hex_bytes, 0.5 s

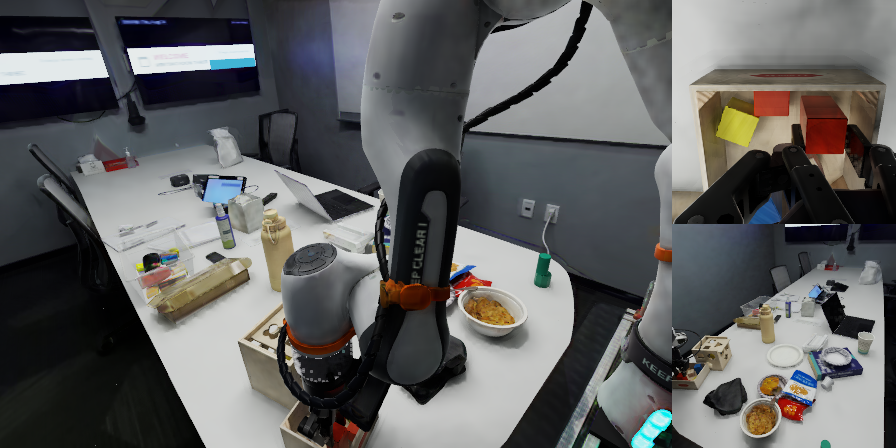R -56 551 350, 0 100 0, -51 0 -86, 37. Camera 615, -4 43 90, 100 10 0

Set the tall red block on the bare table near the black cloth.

8157FE870800800800958
